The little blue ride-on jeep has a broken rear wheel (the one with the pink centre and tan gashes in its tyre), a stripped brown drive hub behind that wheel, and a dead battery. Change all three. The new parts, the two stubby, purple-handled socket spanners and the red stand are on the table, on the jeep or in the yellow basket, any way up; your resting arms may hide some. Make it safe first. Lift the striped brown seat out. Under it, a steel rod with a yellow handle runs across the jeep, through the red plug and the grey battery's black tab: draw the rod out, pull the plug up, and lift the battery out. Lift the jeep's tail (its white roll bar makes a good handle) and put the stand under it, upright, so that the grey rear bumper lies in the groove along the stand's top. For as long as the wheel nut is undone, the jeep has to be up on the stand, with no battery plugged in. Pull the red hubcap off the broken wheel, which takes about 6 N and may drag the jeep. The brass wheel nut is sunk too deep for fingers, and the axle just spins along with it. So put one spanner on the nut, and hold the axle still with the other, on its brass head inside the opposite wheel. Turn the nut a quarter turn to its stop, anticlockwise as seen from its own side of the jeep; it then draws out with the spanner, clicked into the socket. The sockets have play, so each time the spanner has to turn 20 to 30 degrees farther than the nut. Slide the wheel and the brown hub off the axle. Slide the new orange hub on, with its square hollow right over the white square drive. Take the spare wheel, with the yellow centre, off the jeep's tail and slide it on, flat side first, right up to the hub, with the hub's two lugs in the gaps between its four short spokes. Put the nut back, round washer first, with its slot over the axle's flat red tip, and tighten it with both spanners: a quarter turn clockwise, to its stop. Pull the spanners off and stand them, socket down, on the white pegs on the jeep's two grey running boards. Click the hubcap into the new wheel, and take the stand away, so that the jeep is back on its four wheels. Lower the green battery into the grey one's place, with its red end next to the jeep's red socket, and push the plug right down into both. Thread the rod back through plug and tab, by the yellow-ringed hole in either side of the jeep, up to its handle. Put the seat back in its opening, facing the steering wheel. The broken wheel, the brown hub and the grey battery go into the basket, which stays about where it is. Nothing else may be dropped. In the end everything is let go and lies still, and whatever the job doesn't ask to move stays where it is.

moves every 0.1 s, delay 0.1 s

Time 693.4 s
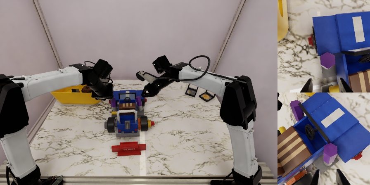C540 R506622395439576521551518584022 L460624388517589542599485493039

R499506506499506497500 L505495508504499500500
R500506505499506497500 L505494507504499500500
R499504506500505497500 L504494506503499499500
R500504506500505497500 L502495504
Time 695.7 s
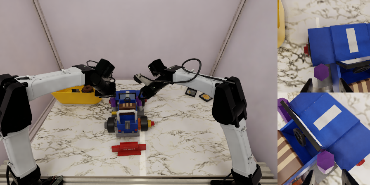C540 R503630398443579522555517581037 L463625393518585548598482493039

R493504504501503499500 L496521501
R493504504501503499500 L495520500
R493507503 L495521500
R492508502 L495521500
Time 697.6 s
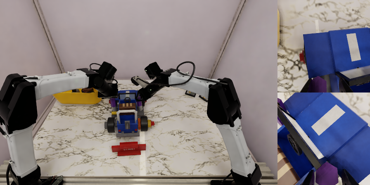C540 R500633400443579523556517581037 L465628396519584551598482493039

R497500499 L493518492495500503500
R499501499 L493517491494500503500
R500502499 L493516491494501502500
R502502500 L493516491494501502500
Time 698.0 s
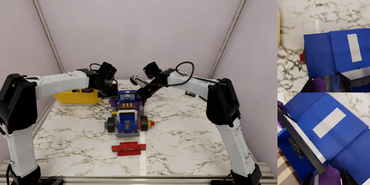C540 R499633400444579525557516580037 L465629397519584552598482493039

R502502500 L493516491494501502500
R502501499 L493516491494500502500
R502501499 L493516491494500503500
R502501499 L494515490494500503500
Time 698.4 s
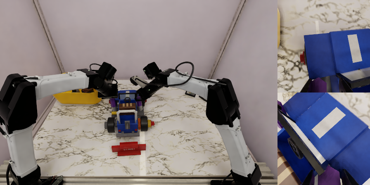C540 R499633400444579525558516580037 L464629397519583552598482494039

R502501499 L495515490494501503500
R502501499 L495515490494501503500
R502501499 L494515490494501503500
R502501499 L494515490494501503500
R502501499 L495515490494501503500
R502501499 L495515490494501503500
R502501499 L495515490494501503500
R502501499 L495515490494501503500
L495515490494501503500
L495515490494501503500
L495514490494501503500
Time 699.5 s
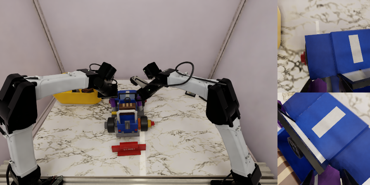C540 R499633399444579524558516580037 L464629397519583552598482494039

L496514490494501502500
L497512490495501502500
L500511490495502501500
L500511490495502501500
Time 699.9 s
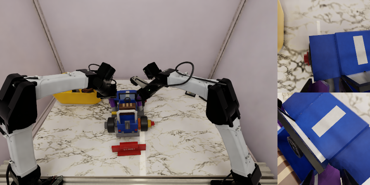C540 R499634399444579524558516580037 L462630398517583552598482495039

L501510490495502501500
L500510490495502501500
L500510489495502501500
L500510489495502501500
L500510489495502501500
L501510489494502501500
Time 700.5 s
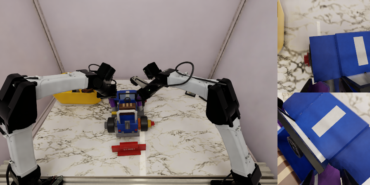C540 R499634399444579524558516580037 L462630398517583553598482495039

L501509489494502501500
L501509489494502501500
L501509489494502501500
L501509489494502501500
L501509489494502501500
L501509489494502501500
L501509489494502501500
L501509489494502501500
L500506490495502501500
L499503491496501501500
L498500491497501501500
L497496492498501500500
L496494493
L496491494499500500500
L497489494
L501487494
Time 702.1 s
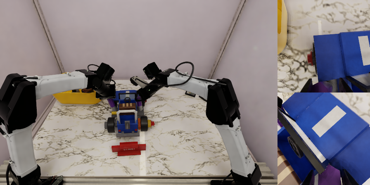C540 R499634399444579524558516580037 L460631398515584552599484497040

L503486495
L505486495502502498500
L506485496502502497500
L507485496502502497500
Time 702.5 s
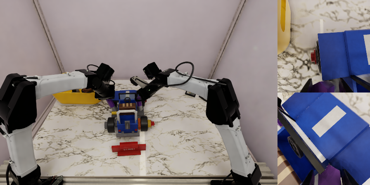C540 R499634399444579524558516580037 L459631397513585551599486498040

L508484496502503496500
L508484496502503496500
L508484496502503496500
L508484496502503496500
L508484496502503496500
L508484497502503496500
L508485499503502497500
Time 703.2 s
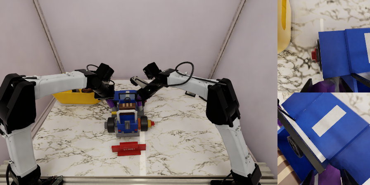C540 R499634399444580524558516580037 L459631396514586549599485498040

L507487502504501498500
L506489504504501498500
L505489504504500498500
L505489504504500498500
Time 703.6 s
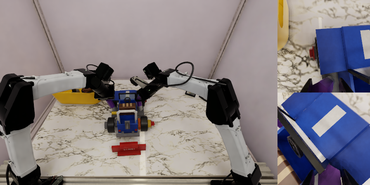C540 R499634399444580524558516580037 L460630395516586549599484497040

L505489504504500498500
L505489504504500498500
L505489505504500498500
L504490505504500499500
L503491505504500499500
L502491506504500499500
L502491506504500499500
L502491506504500499500
L502491506504500499500
L502491506504500499500
L502491506504500499500
L502491506504499499500
L501492506504499499500
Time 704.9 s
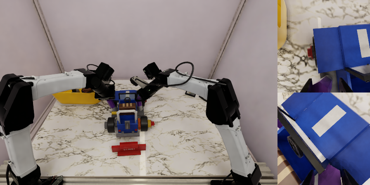C540 R499634399444580524558516580037 L461629395517586549599483496040

L501493506504499499500
L500493506503499499500
L499494506503499500500
L499495505
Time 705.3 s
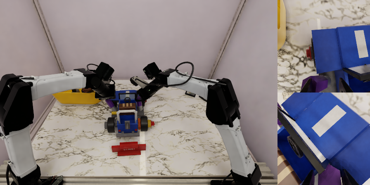C540 R499634399444580524558516580037 L461629395517585550598483495040

L499495505
L499495505
L499495505
L499495505
L499495505
L499495505
L499496504
L499496504
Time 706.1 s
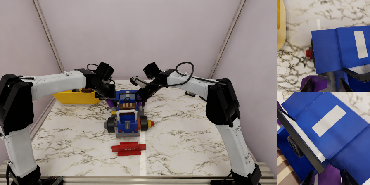C540 R499634399444580524558516580037 L461629395517585550598483495040

L499496504
L499496503
L499497503
L499497503
L499497503
L499497503
L499497503
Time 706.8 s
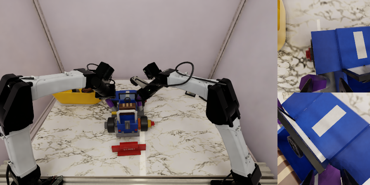C540 R499634399444580524558516580037 L461628395517584551598483495040

L499497503
L499498502
L499499501
hold
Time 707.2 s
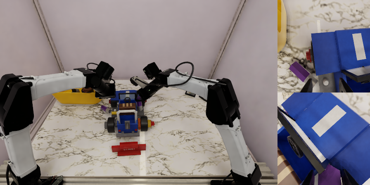C540 R499634399444580524558516580037 L461628396517584552598483495040

hold
hold
hold
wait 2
R500500500500500500463
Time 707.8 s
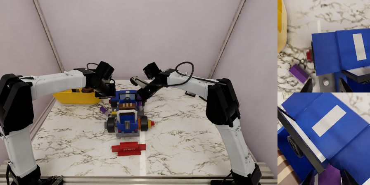C540 R499634399444580524558516580037 L461628396517584552598483495040

R499500500500500500463
R499500500500500500476
R500500500500500500475
R500500501500500500475
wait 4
R501499498503497503490
R502498495507495505490
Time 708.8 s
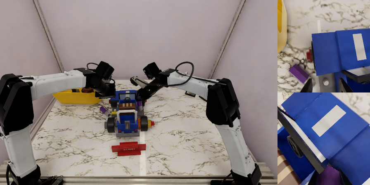C540 R499634399444579524558516580026 L461628396517584552598483495040

R503498493510492507490
R502498491511490508490
R502498492512489508490
R502498492512488509490
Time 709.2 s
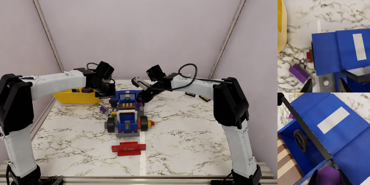C540 R500633397438573527552513584026 L461628396517584552598483495040

R501499491513488508490
R501499491513488508490
R501499492512489508490
R501499492511489508490
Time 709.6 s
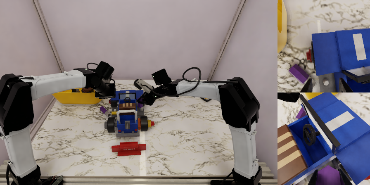C540 R501633395429565529543507590026 L461628396517584552598483495040

R501499493509491507490
R500499494508492506490
R499499495507493504490
R499499496505495503490
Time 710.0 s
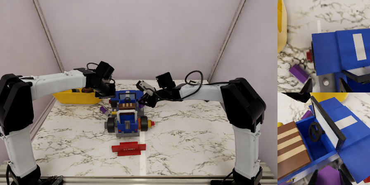C540 R502633394423557529536502593026 L461628396517584552598483495040

R499499496503496502490
R500499497502497501490
R500499497
R500499497
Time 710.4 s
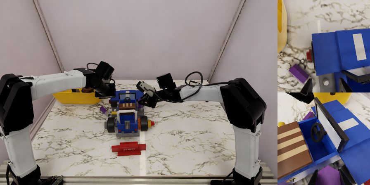C540 R502633393422555528534500594026 L461628396517584552598483495040

R501499497
R501499497
R501499498
R500499498
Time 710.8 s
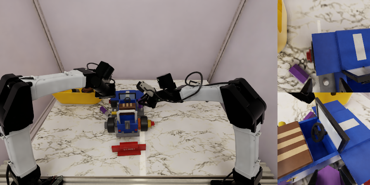C540 R502633393421555528533500594026 L461628396517584552598483495040

R501499498
R500499498
R500499498
R501499498
R501499498
R501499498
R500499498
R500499498
R500499498
R501499498
R501499498
R500499498
R501499498
R500499498
R500499498
R500500498
R500501498
R500502498
R500502498
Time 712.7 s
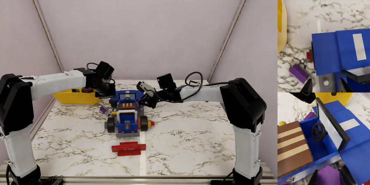C540 R502633393421555528533499595026 L461627396517584552598483495040

R500502498
R500502498
R501502499
R501502499
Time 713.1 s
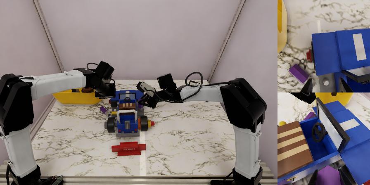C540 R502633393421554528533499595026 L461627396517584552598483495040

R501502499
R500502498
R500502499
R500502499
R501502499
R500502499
R500502499
R500502499
R501502499
R501502499499500500531
R500502499499500500531
R500502499500500500529
hold
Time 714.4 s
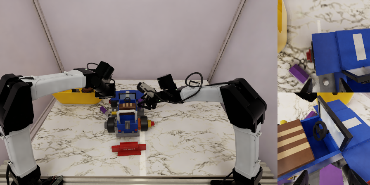C540 R502634392421555527532500595056 L461627396517584552598483495040

R500498502
R500497503
R499496503
R499497503
R499497503
R500497503
R500496503
R499497503
R499496503
R499496503
R499496503
R499496503
R499496503
R500496504
R500496504
R500496503
R499496503
R499493503 L491499494500508501540
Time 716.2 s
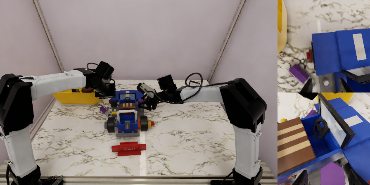C540 R502634392421555526532500595056 L461627396517584552598483495040

R499491503 L482497489501515502540
R499488503 L476500482502522503539
R499485503 L473503483503526503515
R500482503 L479510484505529502509
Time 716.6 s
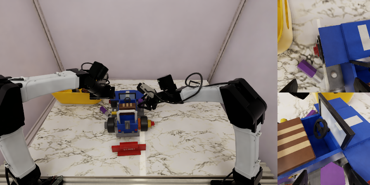C540 R502634392421555526532500595056 L454627392519584550598486486089

R501478503 L483517485506531502500
R502474503 L487524487507532502500
R502471503 L490524489509533501500
R503469503 L495524494511532500500
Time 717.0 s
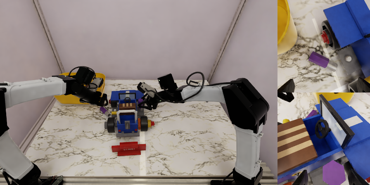C540 R503632391421556526532501595056 L444633386528584546592491461093

R505469503 L498524495512532499500
R508470502 L502522498513529498500
R511470501 L504520500513528498500
R517468499 L508517504512523497500
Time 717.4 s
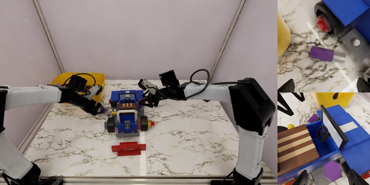C540 R505626390421555527533500595056 L440641384537582544580496440093

R521467496 L512516507511520497500
R525466494 L514518508507515497500
R525470492 L514522506504511498500
R520482492 L511522503501508498500
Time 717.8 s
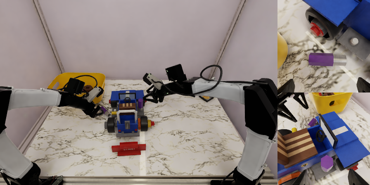C540 R510617390420553529533498594056 L441643386543577546572501431093

R517491491497499498500 L509518500500506498500
R515498491496499497500 L508515499499505498500
R515499492496499497500 L507515498498505498500
R514496493498499498500 L507516497498504498500
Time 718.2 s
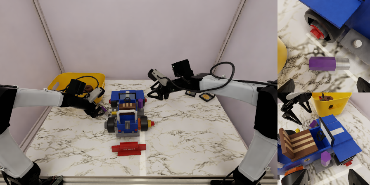C540 R515611388420553529533498594056 L442644388544576547571503430093

R513495494 L506516497498504498500
R511496494 L506514497498504498500
R510498494 L506515496497504498500
R509499495 L506515495497504499500
